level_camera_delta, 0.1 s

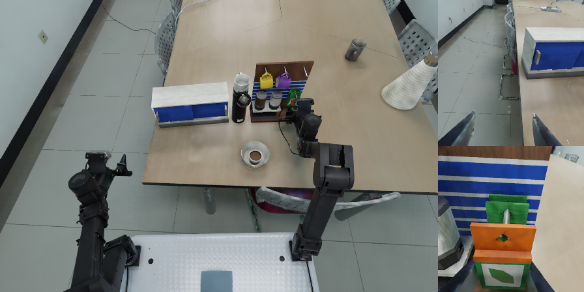R 318 804 658, -2 19 98, 100 0 2, 44. L -389 742 390, 6 27 96, 100 -1 -6, 57. Camera 921, -2 87 50, 100 2 0

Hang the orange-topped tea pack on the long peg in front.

R500501506500500500486 L500500500500500500501
